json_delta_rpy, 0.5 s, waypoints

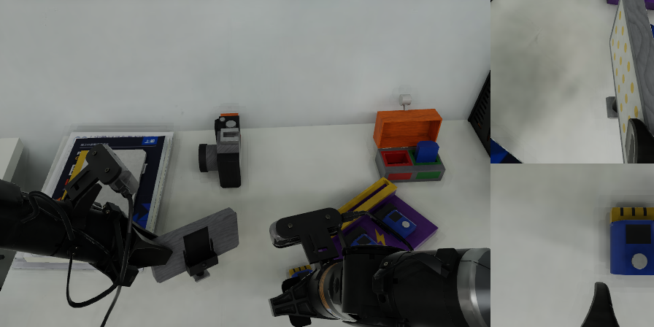R 251 -44 55, 40 11 -91, 25 -97 -1, 52. L 275 158 134, 22 -64 -73, -80 -55 24, 14. Camera 6 29 581, 67 3 -74, 0 -100 -4

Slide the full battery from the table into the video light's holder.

{"right": {"position": {"x": 17.8, "y": 2.8, "z": -39.4}, "rotation": {"roll": 0.0, "pitch": 0.0, "yaw": -0.1}, "grip": 0.53}, "left": {"position": {"x": -0.2, "y": -0.2, "z": 0.1}, "rotation": {"roll": -0.1, "pitch": 0.1, "yaw": 0.1}, "grip": 0.00}}
